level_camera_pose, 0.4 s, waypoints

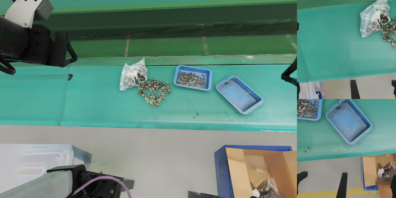R 302 256 171, 5 90 43, 99 2 -16, 90. L -243 242 256, 5 88 48, 99 2 -15, 90. Camera 559, -7 88 47, 100 8 0
R575564293505590543599502484090 L439561314505588548599502485090

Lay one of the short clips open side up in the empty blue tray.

R569570296507592538597502477090
